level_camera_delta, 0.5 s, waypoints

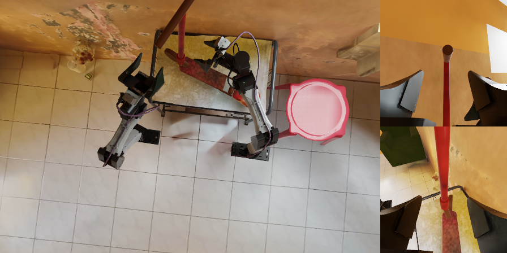R 30 1142 395, -87 4 48, 48 10 87, 86. L -160 955 286, 31 -85 43, 83 2 -55, 86. Camera 1546, -2 100 6, 100 2 0

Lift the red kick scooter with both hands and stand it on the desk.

R504497498501500501501 L499510494496501504501
